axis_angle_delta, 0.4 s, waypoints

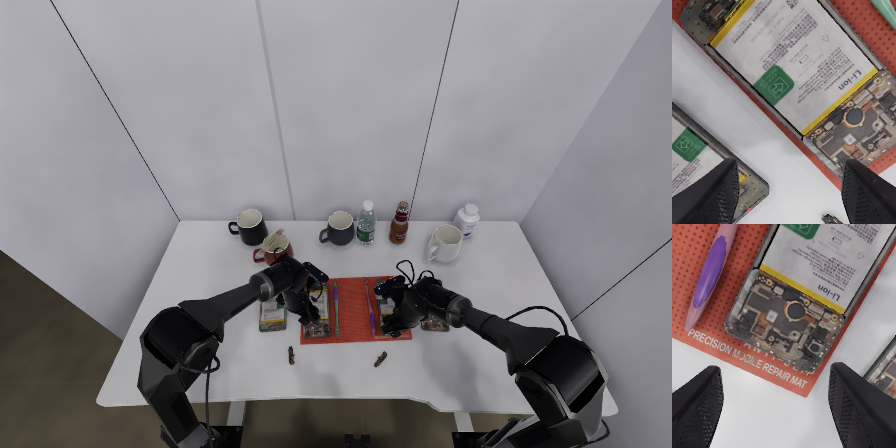R 267 -136 58, 14 6 -99, 51 -86 2, 58. L 294 129 55, 5 3 -100, -63 -77 -5, 57. Camera -87 7 853, 66 3 -75, 2 -100 -2

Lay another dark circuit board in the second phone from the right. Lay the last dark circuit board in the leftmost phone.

right position: -7.2 4.8 -1.1; rotation: 0.00 0.13 0.99 17.6; gripper: 5.7
left position: -8.1 1.5 -0.4; rotation: -0.01 0.09 -1.00 28.6
